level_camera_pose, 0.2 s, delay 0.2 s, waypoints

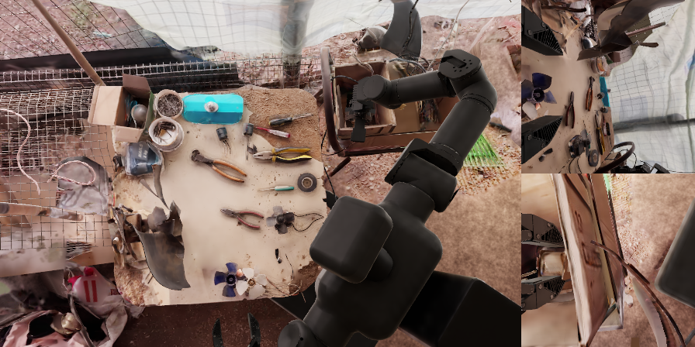R 360 1480 459, 22 98 5, -97 21 13, 41. L -83 1221 -206, -18 22 96, 97 22 13, 85. Camera 1418, 0 99 17, 100 0 0
R590870365522598505403521513041 L479805199482522596597522513085

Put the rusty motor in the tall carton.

R594886364521598503403520514020 L479805199481522596596523514086
